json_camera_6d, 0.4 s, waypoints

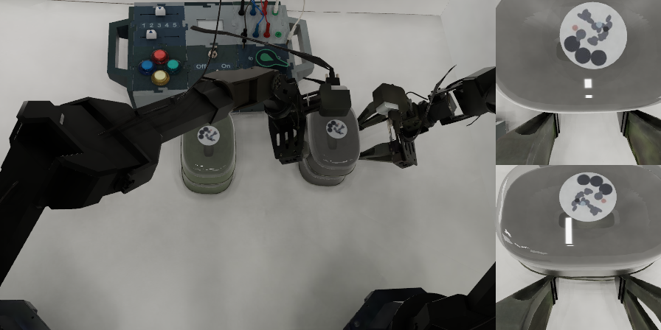R 210 -43 821, -71 30 64, -2 -91 41, 51. L 98 -44 807, 38 38 85, 2 91 -41, 51. Camera 767, 8 -39 -92
{"right": {"position": [0.210, -0.043, 0.821], "rotation": [-0.708, -0.272, -0.651, -0.024, -0.913, 0.408], "gripper": 0.051}, "left": {"position": [0.098, -0.044, 0.807], "rotation": [0.926, -0.169, -0.336, 0.016, 0.911, -0.413], "gripper": 0.051}}

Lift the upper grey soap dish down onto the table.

{"right": {"position": [0.186, -0.056, 0.756], "rotation": [-0.705, -0.250, -0.663, -0.048, -0.917, 0.396], "gripper": 0.050}, "left": {"position": [0.093, -0.059, 0.735], "rotation": [0.916, -0.166, -0.365, 0.008, 0.917, -0.398], "gripper": 0.050}}
